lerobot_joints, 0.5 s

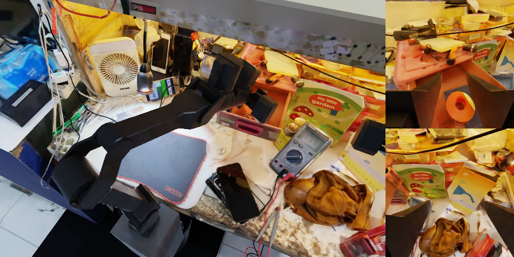R joints 1 68 74 -45 0 -1, 348 -225 280, 77 1 -63, 2 -100 1, 86. L joints -17 75 54 -1 4 2, 400 92 240, 86 -35 -37, -37 -93 0, 39. Camera -95 4 720, 50 30 -81, 49 -87 -2
{"right_j1.pos": 1.0, "right_j2.pos": 68.5, "right_j3.pos": 74.3, "right_j4.pos": -44.9, "right_j5.pos": 0.1, "right_j6.pos": -0.7, "right_grip.pos": 100, "left_j1.pos": -17.3, "left_j2.pos": 74.5, "left_j3.pos": 54.3, "left_j4.pos": -1.3, "left_j5.pos": 4.3, "left_j6.pos": 1.8, "left_grip.pos": 45}

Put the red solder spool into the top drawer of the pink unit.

{"right_j1.pos": 1.0, "right_j2.pos": 68.5, "right_j3.pos": 74.3, "right_j4.pos": -44.9, "right_j5.pos": 0.1, "right_j6.pos": -0.7, "right_grip.pos": 100, "left_j1.pos": -11.4, "left_j2.pos": 79.4, "left_j3.pos": 53.0, "left_j4.pos": 12.0, "left_j5.pos": 18.4, "left_j6.pos": 4.5, "left_grip.pos": 48}
